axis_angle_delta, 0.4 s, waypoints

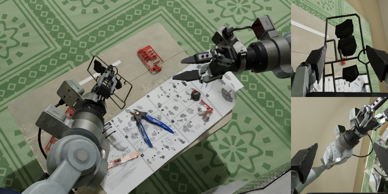R 378 -97 247, 28 95 11, 16 7 -98, 79. L 508 26 139, 69 -55 -47, 0 -65 76, 58. Camera 52 183 950, 39 -23 -89, -51 -86 0

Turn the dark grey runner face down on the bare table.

right position: -2.4 -3.9 0.8; rotation: -0.53 -0.07 0.84 2.2; gripper: 7.2
left position: 3.7 -2.3 -3.8; rotation: 0.96 0.28 -0.06 21.9; gripper: 1.7
